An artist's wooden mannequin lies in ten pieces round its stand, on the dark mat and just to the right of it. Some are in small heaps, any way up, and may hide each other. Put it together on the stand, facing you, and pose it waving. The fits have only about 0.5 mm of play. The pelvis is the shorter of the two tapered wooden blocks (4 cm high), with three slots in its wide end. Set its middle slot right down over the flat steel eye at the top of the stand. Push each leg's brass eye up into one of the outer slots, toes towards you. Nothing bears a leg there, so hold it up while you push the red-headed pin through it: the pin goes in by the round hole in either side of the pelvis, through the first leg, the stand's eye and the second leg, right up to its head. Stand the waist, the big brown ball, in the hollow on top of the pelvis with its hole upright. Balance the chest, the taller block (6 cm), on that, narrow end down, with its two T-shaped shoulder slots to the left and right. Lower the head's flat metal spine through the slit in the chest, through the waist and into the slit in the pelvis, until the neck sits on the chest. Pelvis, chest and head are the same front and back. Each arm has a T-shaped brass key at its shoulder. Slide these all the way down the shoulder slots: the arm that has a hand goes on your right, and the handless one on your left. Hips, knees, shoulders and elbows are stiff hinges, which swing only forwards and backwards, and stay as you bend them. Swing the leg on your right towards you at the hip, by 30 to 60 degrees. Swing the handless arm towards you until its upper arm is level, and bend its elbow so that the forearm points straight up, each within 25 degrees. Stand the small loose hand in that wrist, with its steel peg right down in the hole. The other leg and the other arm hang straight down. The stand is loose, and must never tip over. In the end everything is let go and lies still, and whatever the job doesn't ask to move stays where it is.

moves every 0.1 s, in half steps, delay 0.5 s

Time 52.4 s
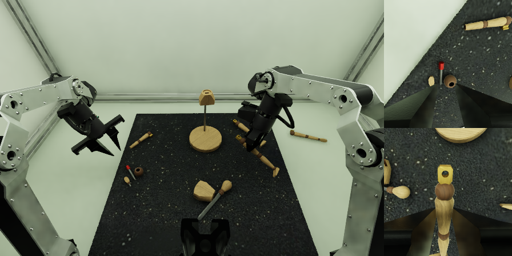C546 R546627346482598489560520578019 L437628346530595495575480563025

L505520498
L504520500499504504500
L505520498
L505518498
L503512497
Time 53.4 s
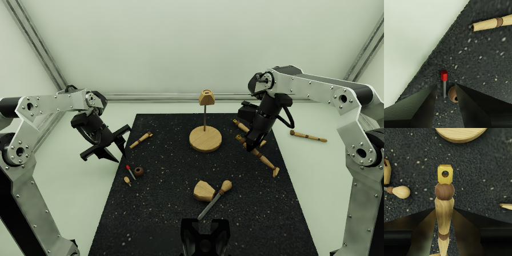C546 R546627346482598489560520578019 L438638346525597493579484560025

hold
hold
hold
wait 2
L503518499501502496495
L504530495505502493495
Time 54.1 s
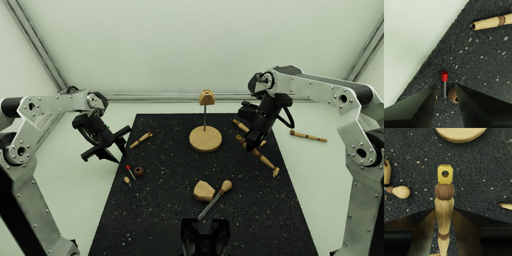C546 R546627346482598489560520578019 L438638346525597493579484559025

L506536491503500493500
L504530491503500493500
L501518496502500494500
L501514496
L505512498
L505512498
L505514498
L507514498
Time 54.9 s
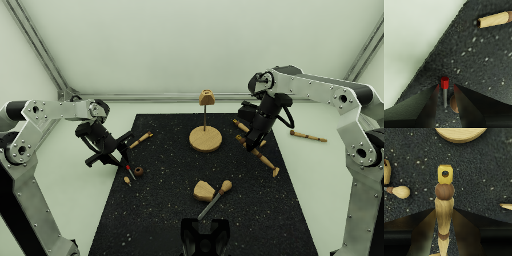C546 R546627346482598489560520578019 L439644345528596496579480558020

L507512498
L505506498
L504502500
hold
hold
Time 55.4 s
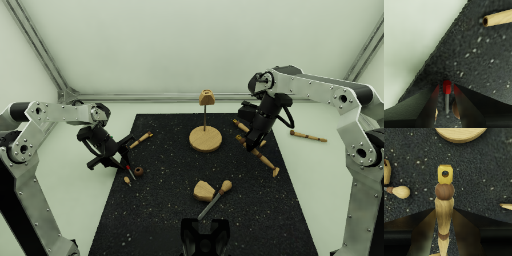C546 R546627346482598489560520578019 L440648345528596496579479558020

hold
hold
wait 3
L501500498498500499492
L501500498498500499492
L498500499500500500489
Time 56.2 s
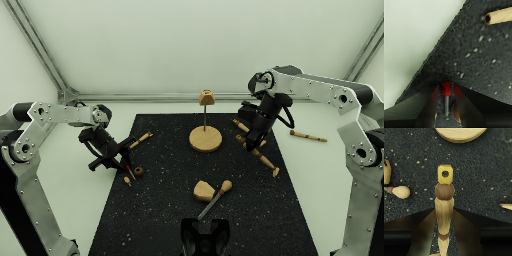C546 R546627346482598489560520578019 L440649345529596496579479558020

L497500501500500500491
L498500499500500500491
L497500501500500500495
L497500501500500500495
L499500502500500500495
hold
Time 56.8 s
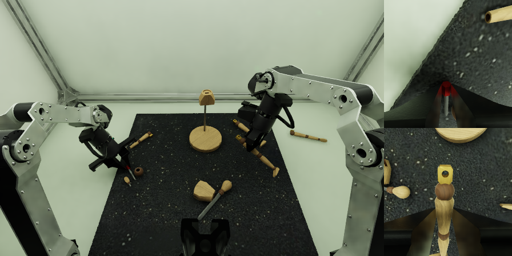C546 R546627346482598489560520578019 L441649345529596496578478558012

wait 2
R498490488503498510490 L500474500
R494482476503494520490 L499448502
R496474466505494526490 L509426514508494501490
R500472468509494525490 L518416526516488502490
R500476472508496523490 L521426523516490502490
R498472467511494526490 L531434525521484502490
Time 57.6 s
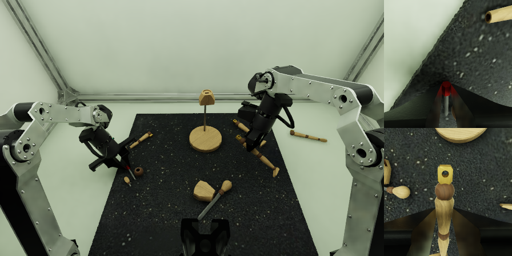C546 R546627346481598489559520578019 L441649344529595495578479558012

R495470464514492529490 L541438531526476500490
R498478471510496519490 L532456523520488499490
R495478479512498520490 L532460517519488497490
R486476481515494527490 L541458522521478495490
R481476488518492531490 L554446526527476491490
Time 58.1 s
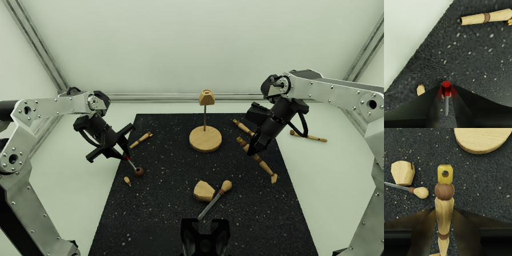C546 R543622338459591492547529583019 L444634348529596503572476565012

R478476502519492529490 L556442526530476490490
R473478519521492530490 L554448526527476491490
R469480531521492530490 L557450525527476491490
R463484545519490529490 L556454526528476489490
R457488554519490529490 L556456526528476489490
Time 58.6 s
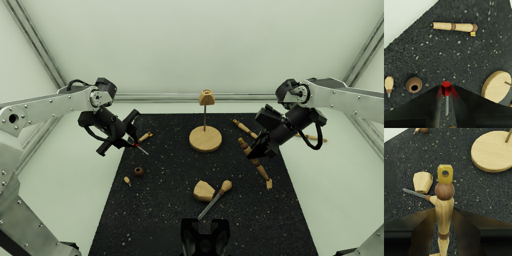C546 R540617333440580498536529589019 L455624354531592525558461572012

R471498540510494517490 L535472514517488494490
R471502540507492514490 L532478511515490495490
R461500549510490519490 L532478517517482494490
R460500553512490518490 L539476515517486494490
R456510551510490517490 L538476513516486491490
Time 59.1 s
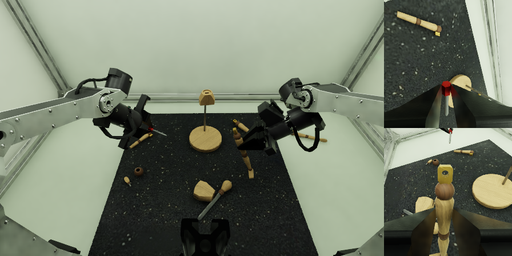C546 R531611341421561506522520596019 L467613362529581551536441572012

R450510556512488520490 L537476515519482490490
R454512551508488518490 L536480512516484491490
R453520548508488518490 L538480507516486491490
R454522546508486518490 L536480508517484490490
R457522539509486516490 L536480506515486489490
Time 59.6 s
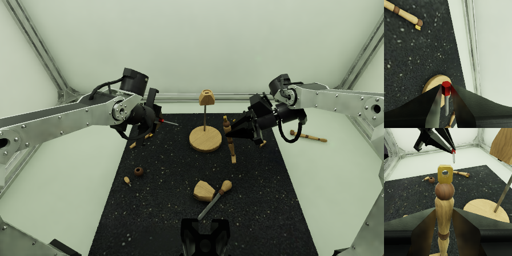C546 R524610351413548506513512598019 L475608366525572564524431568012

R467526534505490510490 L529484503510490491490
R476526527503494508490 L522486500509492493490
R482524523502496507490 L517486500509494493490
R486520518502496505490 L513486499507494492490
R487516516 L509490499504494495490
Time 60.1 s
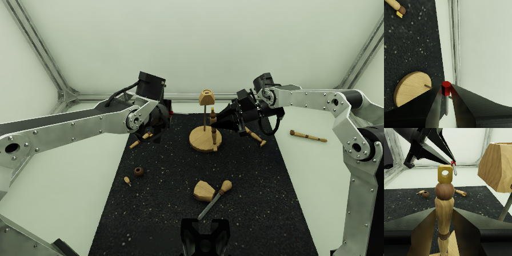C546 R513611362406533500501504600019 L484603368521560577508420560012

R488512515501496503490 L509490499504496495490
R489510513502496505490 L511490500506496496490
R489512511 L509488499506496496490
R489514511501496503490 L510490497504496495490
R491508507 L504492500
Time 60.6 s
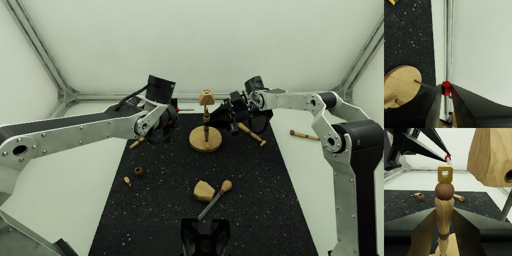C546 R510615367404529497498502600019 L487602368520555581500417556012

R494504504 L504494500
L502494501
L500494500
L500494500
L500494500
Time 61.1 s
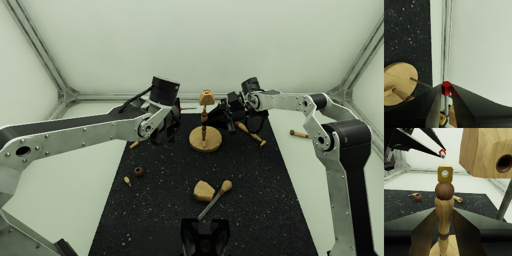C546 R508617370404526496495500600019 L489600368519552583497416554012

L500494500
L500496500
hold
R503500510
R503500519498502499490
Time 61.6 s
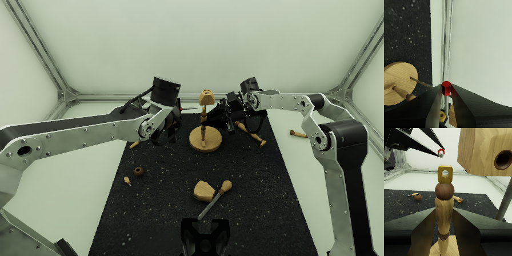C546 R507617370404526495495500600019 L489601368519553583497416554012

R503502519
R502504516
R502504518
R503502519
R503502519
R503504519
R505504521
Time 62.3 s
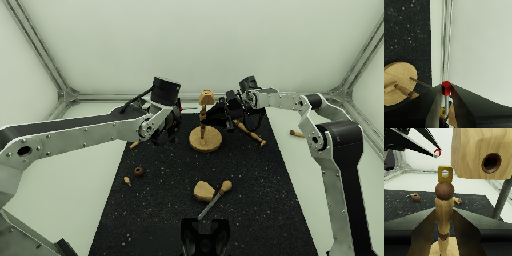C546 R507617372404526495495500600019 L489600369519552583496416554012

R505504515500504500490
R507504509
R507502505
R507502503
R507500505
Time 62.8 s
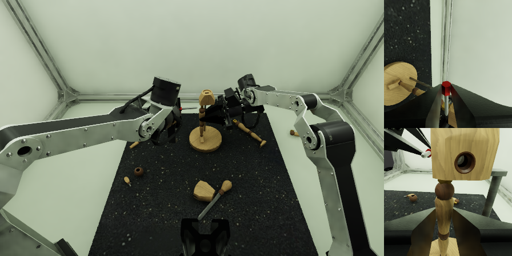C546 R506617375404526495495501600019 L489600369519552583496416554012

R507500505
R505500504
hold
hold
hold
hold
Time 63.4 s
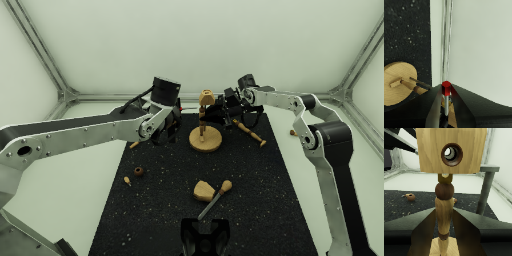C546 R507618377404526496496501600019 L489600369519552583496416554012

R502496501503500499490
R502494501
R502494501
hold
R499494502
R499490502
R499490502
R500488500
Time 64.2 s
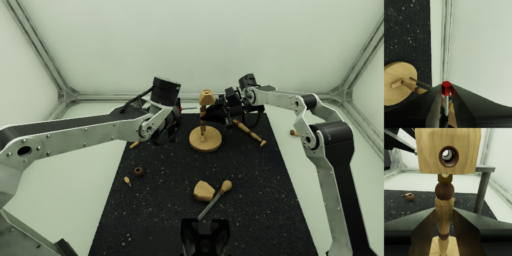C546 R507617377404526496496500600019 L489600369519552583496416554012

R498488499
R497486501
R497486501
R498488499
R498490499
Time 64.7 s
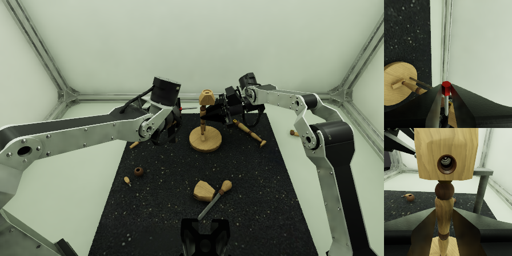C546 R507617377404527496496501600019 L489600369519552583496416554012

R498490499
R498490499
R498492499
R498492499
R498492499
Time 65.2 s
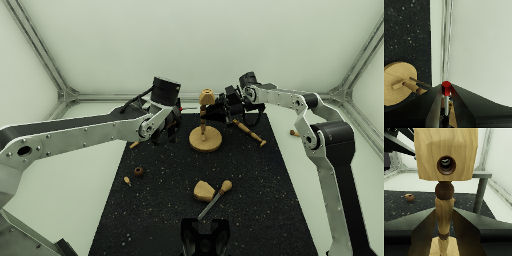C546 R507616377404527497497501600019 L489600369519552583496416554012

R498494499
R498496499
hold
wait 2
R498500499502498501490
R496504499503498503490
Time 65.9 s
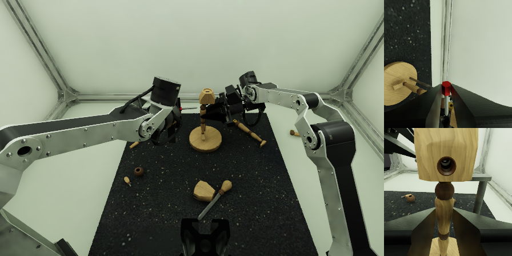C546 R507615377404527497497501600019 L489600369519552583496416554012

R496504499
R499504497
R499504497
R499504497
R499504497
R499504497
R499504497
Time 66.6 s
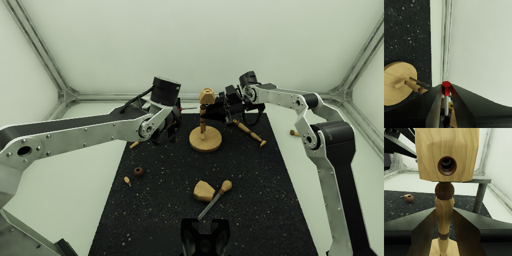C546 R507615377403526496496498600019 L489600369519552583496416554012

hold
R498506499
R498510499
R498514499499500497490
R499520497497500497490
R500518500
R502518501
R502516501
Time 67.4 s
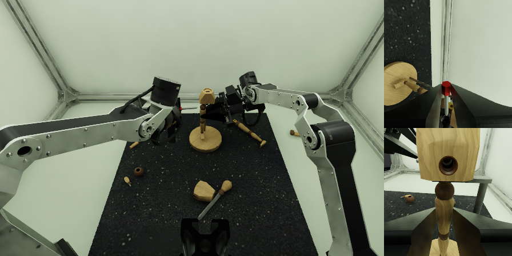C546 R507615377403525496496498600019 L489600369519552583496416554012

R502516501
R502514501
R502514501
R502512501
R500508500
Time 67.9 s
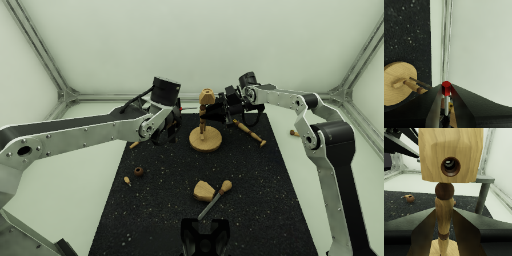C546 R507616377403525496495498600019 L489600369519552583496416554012

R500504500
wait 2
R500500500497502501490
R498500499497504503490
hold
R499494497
